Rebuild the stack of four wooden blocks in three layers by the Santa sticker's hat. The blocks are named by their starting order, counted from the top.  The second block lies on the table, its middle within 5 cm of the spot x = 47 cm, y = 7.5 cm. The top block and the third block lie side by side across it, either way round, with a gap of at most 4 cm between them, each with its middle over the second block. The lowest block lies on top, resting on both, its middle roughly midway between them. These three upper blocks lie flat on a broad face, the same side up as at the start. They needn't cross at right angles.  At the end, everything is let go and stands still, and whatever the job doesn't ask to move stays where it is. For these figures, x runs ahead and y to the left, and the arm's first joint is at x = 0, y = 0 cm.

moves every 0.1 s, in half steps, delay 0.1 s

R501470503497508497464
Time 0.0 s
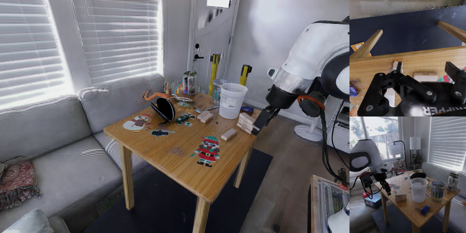C530 R572588372483598512429496430088e678497295

R500440504494518493464
R501422532487530489468
R501412560484540486477
R500430581483540483486
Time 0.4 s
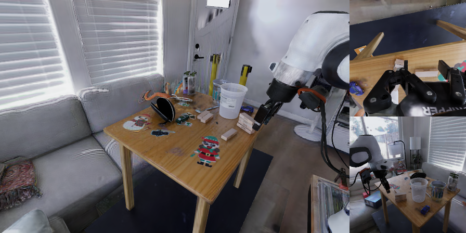C530 R573579375486598511421495439056e676496296

R497456584484536481500
R495476577485530484500
R495486564487524484500
R498488552488520485500
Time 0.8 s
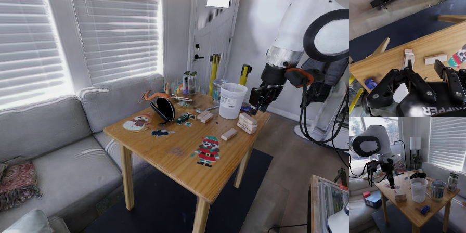C530 R572574385492600506412496452052e667492300

R500486545490518488500
R501486537493516489500
R503486533493512491500
R504486529495512492500
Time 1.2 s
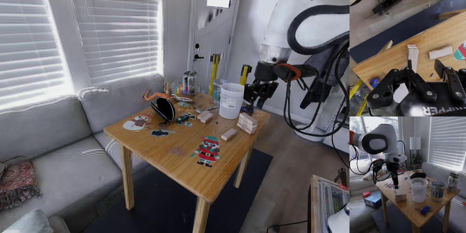C530 R572574390496600503409497459052e661490305

R507486528495510492500
R507488528495510492500
R505488525495510492500
R506490519496508492500
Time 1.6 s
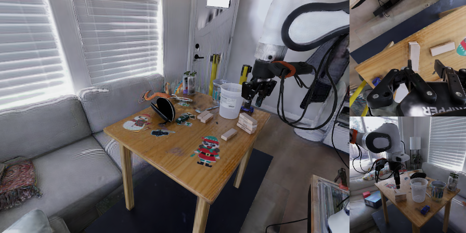C530 R572573393497600501407498463052e659489308

R505490515496504492500
R507490509498502493500
R508490507498502495500
R508490507498502495500
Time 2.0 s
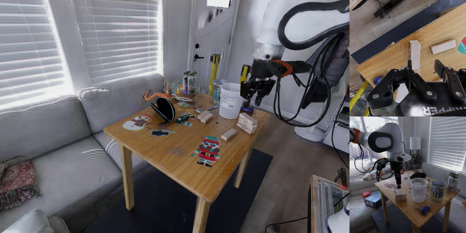C530 R571573394498600501407498464052e657489309

R508490507498502495500
R506492507
R502494505
hold
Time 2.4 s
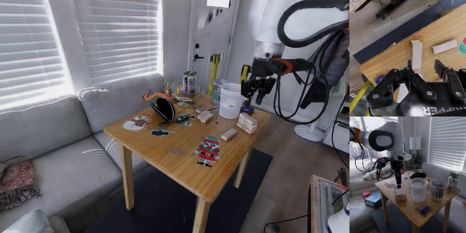C530 R572572395500600500407500464052e657489310

hold
hold
hold
hold
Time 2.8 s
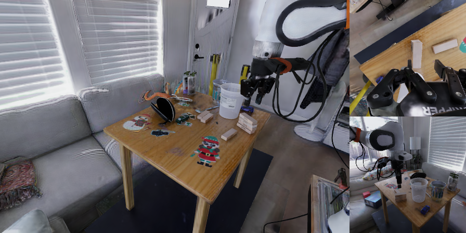C530 R572572395500600500407500464052e656489311

hold
R504526506
R507550511
R507576511
R503592510
R500586506
R499574502
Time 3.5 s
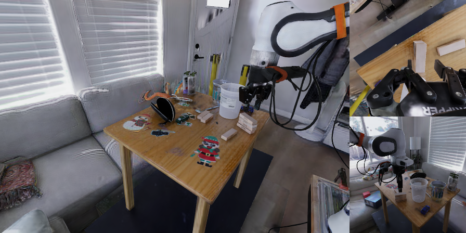C530 R573583396502600498406501465052e654488313

R499556502
R499542502505498504500
R499532502505498504500
R499526502505498504500
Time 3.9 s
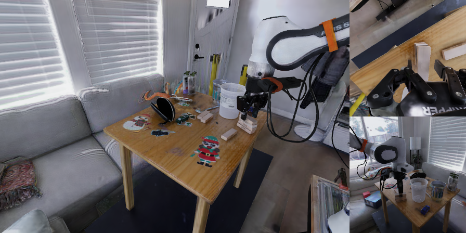C530 R573589396502600498406501465052e653488314

R499522502505498504500
R499518502505498504500
R497516501505498504490
R497512501505498504490
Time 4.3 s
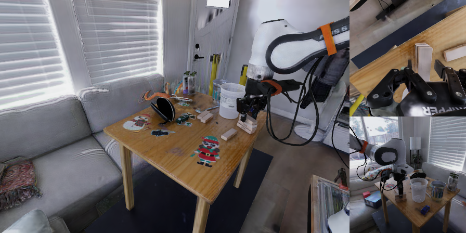C530 R573591396502600499406501465048e652488315

R497510501503498503493
R497510501
R497510501
R500510500
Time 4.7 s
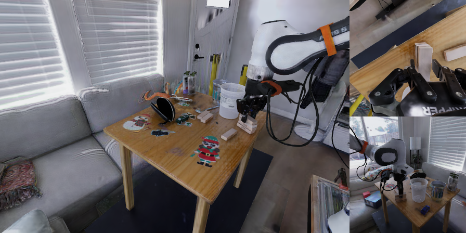C530 R573591396501600499406501465041e652488315

R501506498
hold
hold
hold
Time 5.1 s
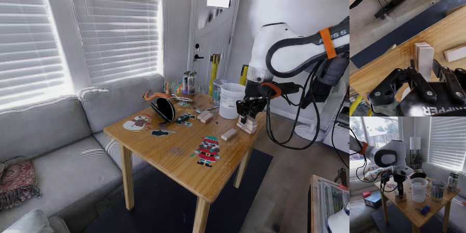C530 R573592396501600500406501465041e652488315

R501496498501500503460
R501496498501500503460
R501496498499500502462
R501498496500500500472
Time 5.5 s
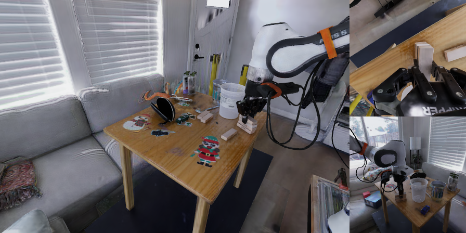C530 R573592397500600500407500464025e653488314

R501498498500500500475
R501500498500500500475
R501500498500500500475
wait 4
R496488499
R495478496
R483470487
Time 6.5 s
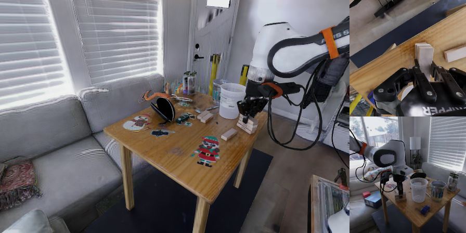C530 R573592396500600501407500464025e653488313

R476468478
R471468474
R470474472496504499490
R470480472494506498490
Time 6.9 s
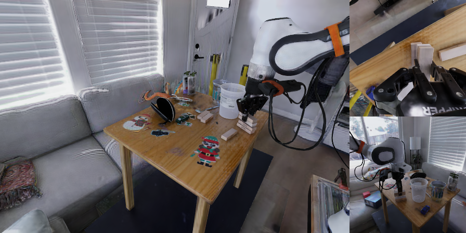C530 R570588394499600503407500462025e654488312

R473484475494506498490
R474486478494506498490
R476486478494504500490
R476486478494504500490
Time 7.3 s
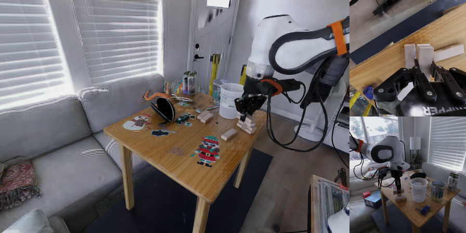C530 R567587392499600503407500463025e654488311

R478486479494504498490
R481488482494506498490
R484490486494506498490
R488492487492506497490
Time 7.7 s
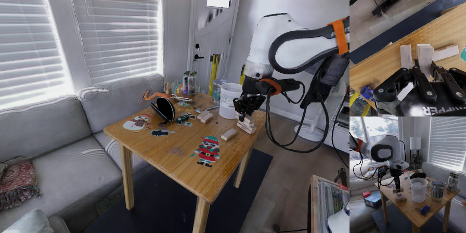C530 R566586390499600503407500463025e654488311

R491492490492504497490
R491492490494504498490
R489494494494504498490
R491498497
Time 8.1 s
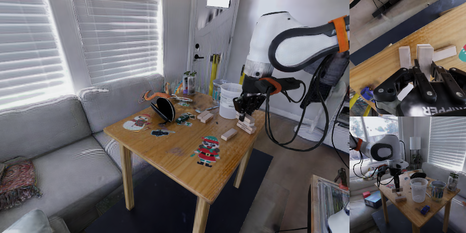C530 R565585389500600501407500464025e654488312

R494502500
R497504503
R499504504
hold
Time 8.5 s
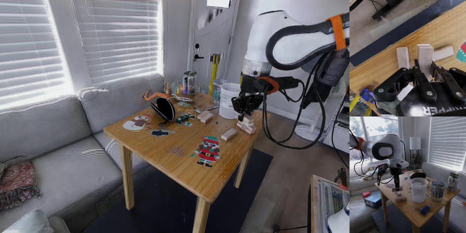C530 R564585389501600500406501465025e653488313

hold
hold
hold
hold
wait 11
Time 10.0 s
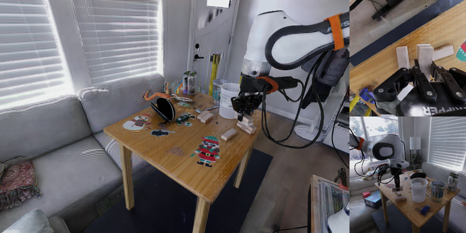C530 R564585389500600500406500465025e653488313

hold
R480502480500486500490
R457502461500474500490
R453502459500472500490
R441502451500468500490
R431502449499464502490
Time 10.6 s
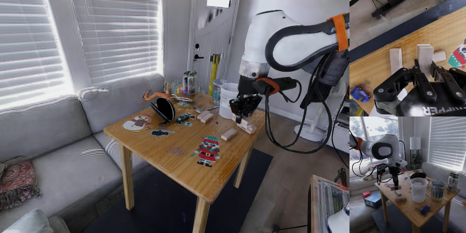C530 R559585383501600500411501454025e653488313

R436502459499468502490
R428504458499464502490
R420506456500462500490
R427506462499466502490
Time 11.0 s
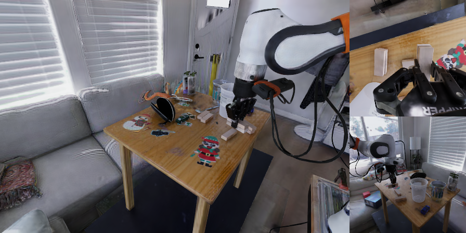C530 R552584375500600501421501439025e651488314

R421516460497464501490
R421524460497462501490
R427526467499466502490
R436538476499470502490
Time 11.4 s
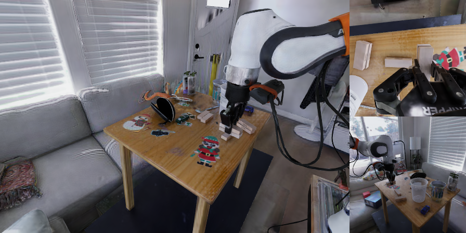C530 R544586367501600500432501426025e648488316

R448546485499472502490
R457548495499476502490
R466538500499482502490
R471536504501486503490
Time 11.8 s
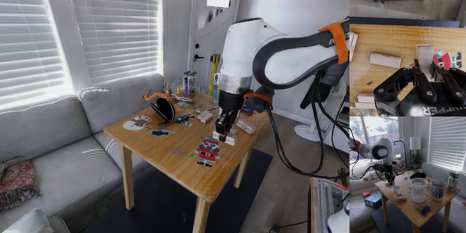C530 R540591365502600499441500419025e644488318

R477532504501490503490
R479530505503492503490
R482528504503494503490
R483528505503494503490
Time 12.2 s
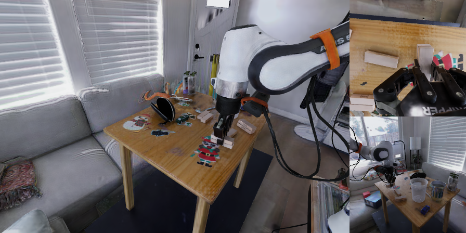C530 R538594365501600499443500418025e642488319

R485530505503494503490
R487528506503496503490
R487526506
R487526506
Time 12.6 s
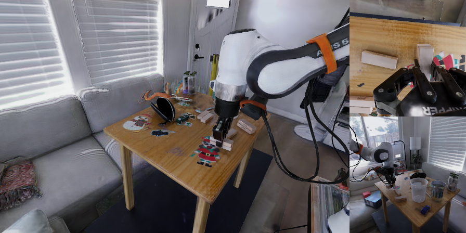C530 R538596364501600499444500417025e641488320

R487522506
R488518504
R488516504
R488514504
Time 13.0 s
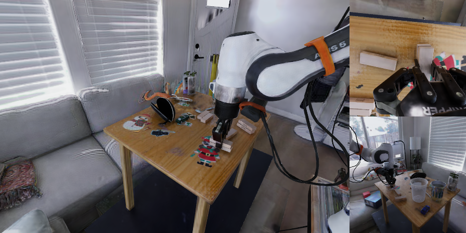C530 R538597364501600499444500417025e640488320

R488514504
R488514504
R492512505
R495508507
